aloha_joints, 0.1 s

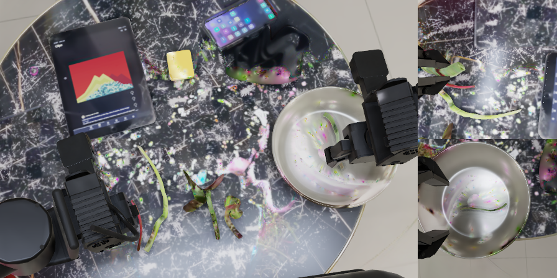R joints -69 -63 103 -106 -137 34 -55, 331 -260 94, 0 0 -100, 1 -100 0, 72. L joints -37 54 -81 -118 132 6 74, 267 161 61, 0 0 -100, 27 -96 0, 15. Camera 157 17 892, 28 -4 -96, -12 -99 0
[-0.641, 0.946, -1.422, -2.061, 2.306, 0.109, 1.297, 0.14, -1.203, -1.094, 1.798, -1.857, -2.397, 0.597, -0.957, 0.67]

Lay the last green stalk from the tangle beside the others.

[-0.665, 0.840, -1.454, -2.026, 2.279, 0.153, 1.342, 0.11, -1.203, -1.094, 1.798, -1.857, -2.397, 0.597, -0.957, 0.68]
